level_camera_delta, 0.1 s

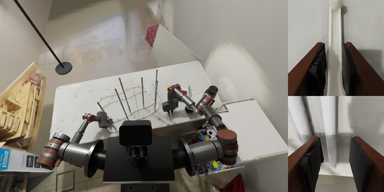R 222 1334 620, 10 95 -28, 94 1 34, 27. L -351 1344 537, 53 83 18, 31 1 -95, 15. Camera 1366, -2 85 52, 100 3 0

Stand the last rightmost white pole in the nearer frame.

R500502500500500500499 L500500500500500500493
